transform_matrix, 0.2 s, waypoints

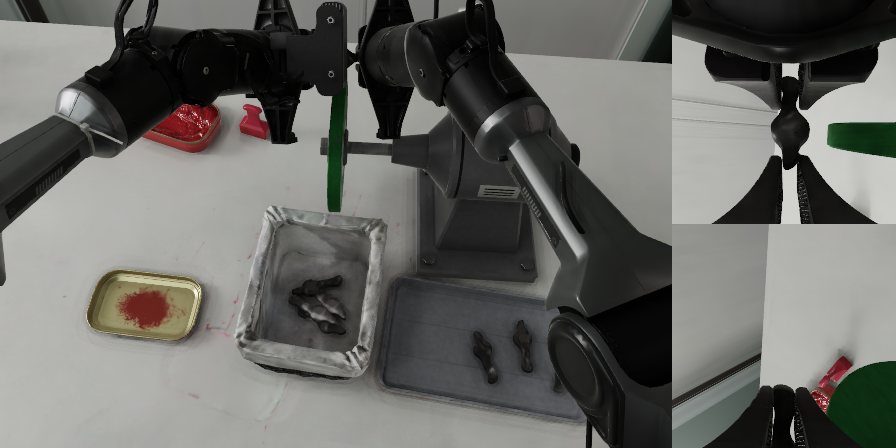R 533 -18 220, 65 33 -68, -70 -8 -71, 11. L 513 36 233, 70 -42 -59, -67 -10 -73, 7. Camera 1 -38 724, 53 6 -85, 10 -99 0
right matrix: 0.291 -0.698 0.654 0.533 -0.939 -0.079 0.333 -0.018 -0.181 -0.711 -0.679 0.220; gripper: 0.011
left matrix: -0.249 -0.674 0.695 0.513 -0.904 -0.096 -0.417 0.036 0.348 -0.732 -0.585 0.233; gripper: 0.007

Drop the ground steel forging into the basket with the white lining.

right matrix: 0.291 -0.699 0.654 0.521 -0.939 -0.076 0.336 -0.016 -0.185 -0.711 -0.678 0.218; gripper: 0.000
left matrix: -0.251 -0.671 0.698 0.503 -0.903 -0.099 -0.419 0.037 0.350 -0.735 -0.581 0.231; gripper: 0.000
